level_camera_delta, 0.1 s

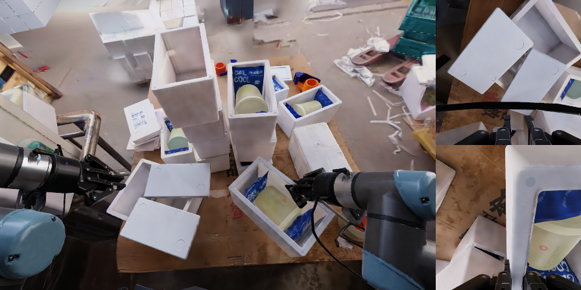R 148 591 218, -44 82 38, -72 -7 -69, 14. L -324 472 203, 37 91 21, -43 -3 90, 20. Camera 919, -10 84 54, 99 12 0

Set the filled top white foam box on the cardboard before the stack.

R493613503500480500486 L489535481498544502495
